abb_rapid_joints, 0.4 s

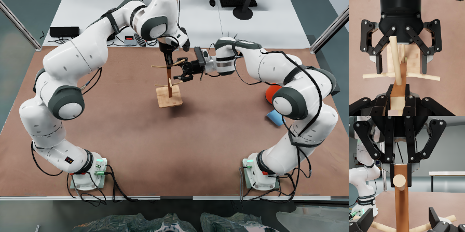R joints 33 17 -2 -115 102 105 -131, 442 23 375, -20 98 -3, 98 20 -1, 89. L joints -31 21 -22 -72 6 91 27, 441 40 427, -2 -3 -100, -98 -20 2, 23. Camera -188 19 1151, 42 -1 -91, 0 -100 1
T_ROB_R: MoveAbsJ [32.8,16.8,-1.6,-114.8,102.2,105.3,-131.1], vmax, fine, tool0;
T_ROB_R: g_MoveTo 88.8;
T_ROB_L: MoveAbsJ [-31.4,21.1,-22.3,-71.6,6.1,90.8,26.7], vmax, fine, tool0;
T_ROB_L: g_MoveTo 22.7;

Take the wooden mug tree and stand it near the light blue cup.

T_ROB_R: MoveAbsJ [33.9,18.2,-0.8,-112.9,103.1,106.9,-130.6], vmax, fine, tool0;
T_ROB_L: g_MoveTo 0.0;
